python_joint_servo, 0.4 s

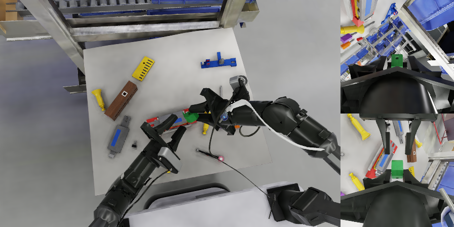R joints 28 87 -70 36 43 57, 308 -25 171, 33 63 -70, 59 44 68, 24. L joints -34 83 -26 20 -47 30, 292 35 148, 66 -75 -11, 60 43 67, 37. Camera 161 84 750, 27 -6 -96, -19 -98 1
right.servo_j([0.481, 1.510, -1.214, 0.620, 0.753, 0.991])
right.gripper.move(0.024)
left.servo_j([-0.594, 1.455, -0.462, 0.348, -0.816, 0.531])
left.gripper.move(0.037)

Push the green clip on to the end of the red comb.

right.servo_j([0.481, 1.507, -1.216, 0.620, 0.753, 0.987])
right.gripper.move(0.000)
left.servo_j([-0.625, 1.454, -0.452, 0.344, -0.917, 0.550])
left.gripper.move(0.036)
